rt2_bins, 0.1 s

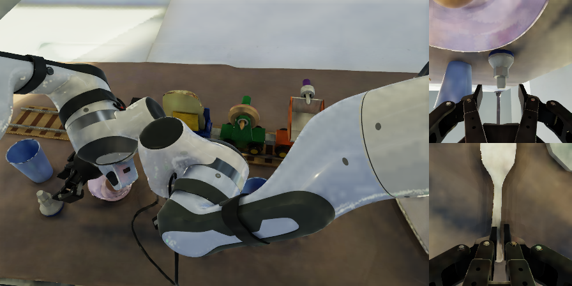R 302 119 25, -1 0 -100, 55 -83 0, 9. L 349 424 87, -18 77 -61, -97 -23 0, 56. Camera 9 2 705, 63 8 -77, 9 -100 -3

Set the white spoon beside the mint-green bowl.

0 128 128 126 128 128 128 255 128 128 128 128 128 128 91
